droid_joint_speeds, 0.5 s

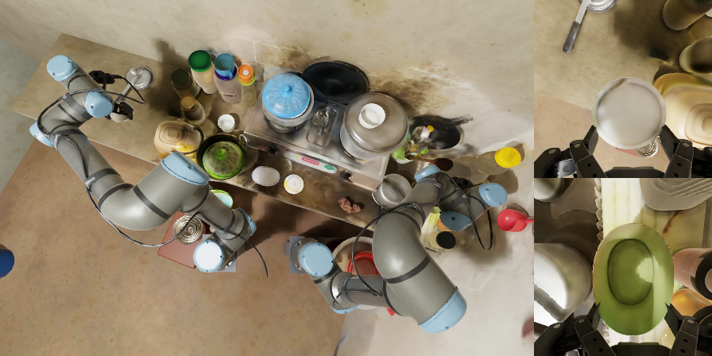R joints -143 -106 -106 -60 90 -30, 214 -718 92, 0 1 -100, -41 -91 0, 84. L joints -42 -112 -75 -83 91 47, 533 585 243, 1 0 -100, 1 -100 0, 84. Camera 73 -14 1192, 23 0 -97, 2 -100 0

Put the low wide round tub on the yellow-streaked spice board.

[0.00, -0.01, -0.01, 0.02, 0.00, 0.00, 0.30, 0.00, 0.00, 0.00, 0.00, 0.00, 0.00, 0.14]
